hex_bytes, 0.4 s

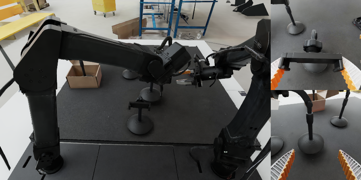R 209 394 553, -85 40 34, 36 -1 93, 70. L 77 341 512, 4 52 85, 100 5 -7, 73. Camera 561, 0 65 76, 100 0 0

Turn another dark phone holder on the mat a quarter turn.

90F81C99999D7667193A97387C685680D7EC8275C7
